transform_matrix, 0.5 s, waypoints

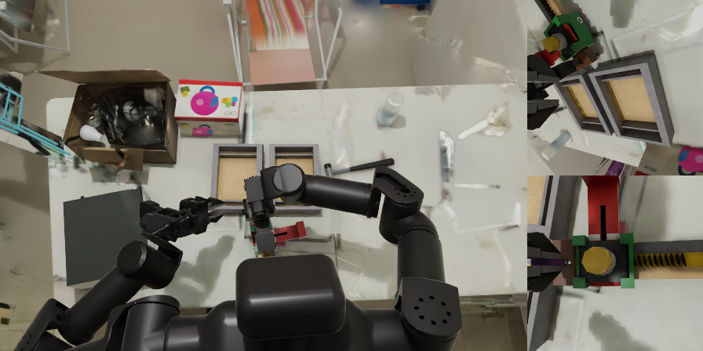R 330 45 111, 2 1 -100, -14 99 0, 8. L 327 152 225, 38 -54 -75, 86 -11 51, 19. Camera 36 23 1308, 33 0 -94, -3 -100 -1
right matrix: -0.989 -0.145 0.018 0.330 -0.145 0.989 0.005 0.045 -0.018 0.003 -1.000 0.111; gripper: 0.008
left matrix: 0.353 0.855 0.380 0.327 0.837 -0.107 -0.537 0.152 -0.418 0.507 -0.754 0.225; gripper: 0.019

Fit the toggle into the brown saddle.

right matrix: -0.989 -0.148 0.008 0.328 -0.148 0.989 0.001 0.043 -0.008 0.000 -1.000 0.108; gripper: 0.000
left matrix: 0.352 0.855 0.380 0.327 0.838 -0.107 -0.535 0.152 -0.417 0.507 -0.754 0.225; gripper: 0.020
